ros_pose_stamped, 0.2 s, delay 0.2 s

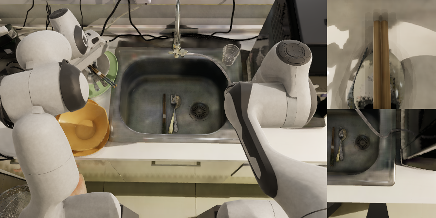R 328 -252 551, 5 -2 -100, 2 -100 3, 78. L 602 326 266, -19 -21 -96, 72 -70 1, 13. Camera -27 3 1343, 38 2 -92, 2 -100 -1
right_pose: {position: {x: 0.3277, y: -0.2521, z: 0.5515}, orientation: {x: 1.000, y: 0.010, z: 0.026, w: 0.012}}
right_gripper: {position: 0.0780}
left_pose: {position: {x: 0.6025, y: 0.3260, z: 0.2661}, orientation: {x: 0.911, y: 0.385, z: -0.132, w: 0.061}}
left_gripper: {position: 0.0133}

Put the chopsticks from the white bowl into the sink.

left_gripper: {position: 0.0101}
